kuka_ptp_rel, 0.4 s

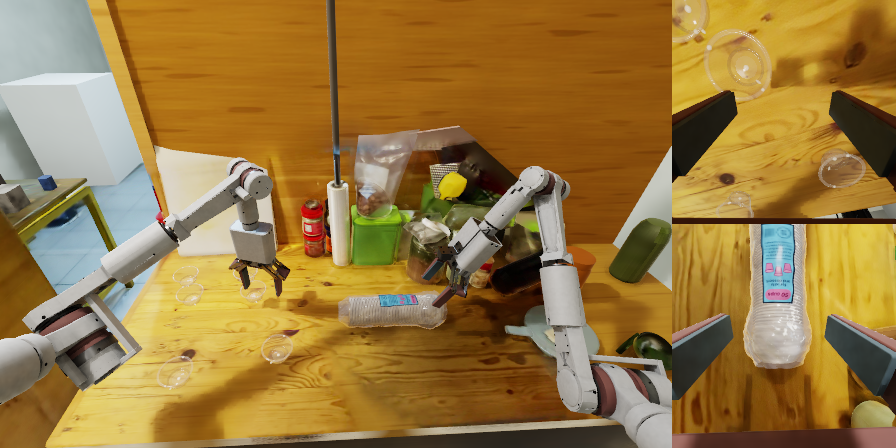R joints 152 -82 -88 -65 36 126 -77, 631 -231 89, 0 45 -89, 100 2 0, 77. L joints -147 -90 142 -73 -43 109 -36, 672 160 62, 3 -1 -100, -29 -96 0, 77. Torso joints 429. Base. Camera 109 0 623, 83 -2 -55, -2 -100 0

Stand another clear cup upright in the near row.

R: GRIP(78.2)
L: PTP_REL {A1 2.41, A2 3.71, A3 11.51, A4 -19.39, A5 -8.80, A6 2.01, A7 13.04}
L: GRIP(78.2)
